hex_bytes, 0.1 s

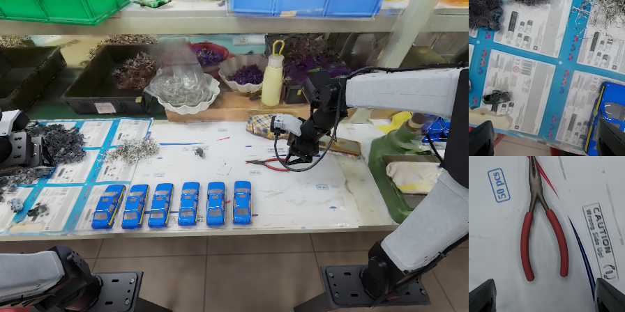R 162 477 413, -35 93 12, 23 -4 97, 71. L -455 389 293, -9 94 33, 96 0 29, 73. Camera 549, 0 77 64, 100 0 0

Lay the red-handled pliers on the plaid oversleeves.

8027FE7FD8008008004978008008008008008003FB
